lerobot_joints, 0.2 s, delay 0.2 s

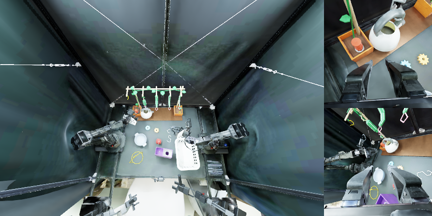R joints 13 -22 31 -73 53 134, 64 -76 335, 60 73 -34, 38 -63 -67, 34. L joints 42 -29 62 40 14 -54, 226 268 129, 58 -42 -70, -51 -85 9, 30. Camera -217 19 1254, 44 -1 -90, 2 -100 2
{"right_j1.pos": 13.4, "right_j2.pos": -21.6, "right_j3.pos": 31.1, "right_j4.pos": -72.6, "right_j5.pos": 52.6, "right_j6.pos": 133.7, "right_grip.pos": 56, "left_j1.pos": 42.3, "left_j2.pos": -29.1, "left_j3.pos": 62.4, "left_j4.pos": 39.7, "left_j5.pos": 14.3, "left_j6.pos": -54.2, "left_grip.pos": 49}

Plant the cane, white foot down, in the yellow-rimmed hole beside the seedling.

{"right_j1.pos": 13.1, "right_j2.pos": -21.5, "right_j3.pos": 31.2, "right_j4.pos": -72.5, "right_j5.pos": 52.4, "right_j6.pos": 133.6, "right_grip.pos": 57, "left_j1.pos": 23.6, "left_j2.pos": -29.7, "left_j3.pos": 55.5, "left_j4.pos": 37.7, "left_j5.pos": 33.6, "left_j6.pos": -66.5, "left_grip.pos": 39}
